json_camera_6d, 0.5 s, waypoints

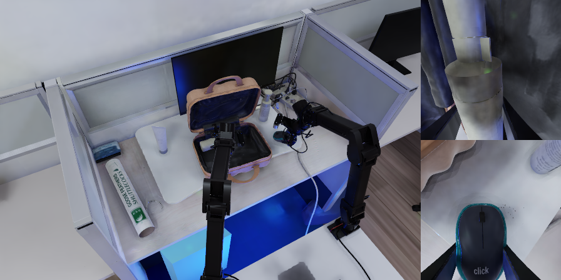R 349 -12 1357, -35 39 86, 41 -76 51, 51. L 26 10 1317, -20 -6 98, 29 95 12, 48. Camera 1092, 0 -63 -77
{"right": {"position": [0.349, -0.012, 1.357], "rotation": [-0.842, -0.530, -0.101, 0.414, -0.755, 0.508], "gripper": 0.051}, "left": {"position": [0.026, 0.010, 1.317], "rotation": [0.935, -0.310, 0.171, 0.293, 0.949, 0.121], "gripper": 0.048}}

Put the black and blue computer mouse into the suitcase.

{"right": {"position": [0.349, -0.012, 1.357], "rotation": [-0.842, -0.530, -0.102, 0.414, -0.755, 0.508], "gripper": 0.010}, "left": {"position": [0.018, 0.018, 1.337], "rotation": [0.942, -0.260, 0.211, 0.250, 0.966, 0.071], "gripper": 0.004}}
